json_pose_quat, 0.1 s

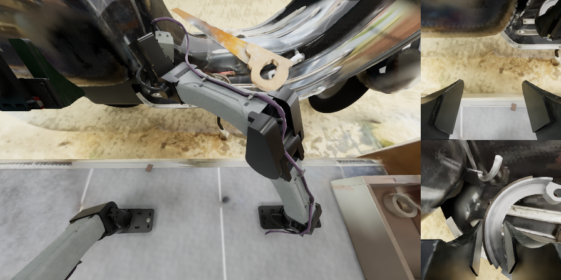R 475 162 170, 84 29 -46, 20 -95 -23, 30. L 278 320 319, 84 -2 -53, -2 -100 0, 87. Camera 53 -4 549, 41 -2 -91, -2 -100 2
{"right": {"position": [0.475, 0.162, 0.170], "rotation": [0.154, -0.853, -0.029, -0.498], "gripper": 0.030}, "left": {"position": [0.278, 0.320, 0.319], "rotation": [0.005, 0.876, -0.007, 0.482], "gripper": 0.087}}

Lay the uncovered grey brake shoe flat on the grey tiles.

{"right": {"position": [0.477, 0.164, 0.168], "rotation": [0.155, -0.852, -0.032, -0.500], "gripper": 0.000}, "left": {"position": [0.278, 0.320, 0.320]}}
